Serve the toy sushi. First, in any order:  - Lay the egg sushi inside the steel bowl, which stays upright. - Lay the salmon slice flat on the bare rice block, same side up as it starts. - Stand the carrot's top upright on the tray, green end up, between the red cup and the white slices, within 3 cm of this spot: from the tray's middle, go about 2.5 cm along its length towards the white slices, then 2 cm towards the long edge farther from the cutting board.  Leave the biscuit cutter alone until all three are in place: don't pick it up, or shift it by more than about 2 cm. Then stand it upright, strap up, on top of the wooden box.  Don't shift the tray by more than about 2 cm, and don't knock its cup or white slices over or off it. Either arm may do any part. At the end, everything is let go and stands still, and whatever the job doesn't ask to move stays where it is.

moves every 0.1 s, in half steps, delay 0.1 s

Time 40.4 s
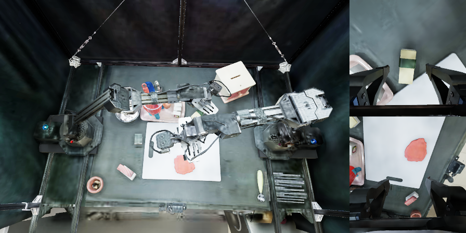C568 R508689292481598499516503401067 L534731348510599513424499566066

L500530489500498496500
L503522493
L503518493
L500508494501500498460
L500496496501498498460
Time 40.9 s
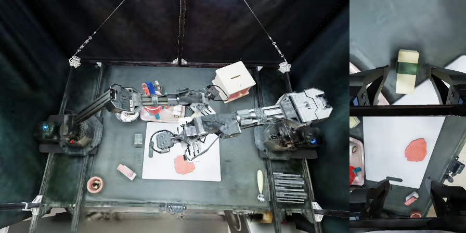C568 R508689292481598499516502401067 L534740347511599512424500565060

L502486496501498498466
L503484493499500497484
L503484493499500497484
L505484493499500497484
L509442495500500494490
L514400497500500489490
